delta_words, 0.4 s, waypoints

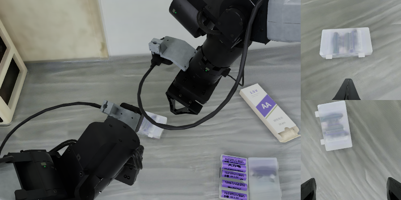R 59 423 344, -30 94 16, 49 1 87, 77. L -54 480 268, 29 63 72, 92 2 -39, 0. Camera 551, -2 79 62, 100 2 0

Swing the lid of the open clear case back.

R left 50 down 38 away 3 ccw 8 tipleft 1 close 1 L right 3 up 8 away 7 tipaway 3 ccw 2 tipright 2
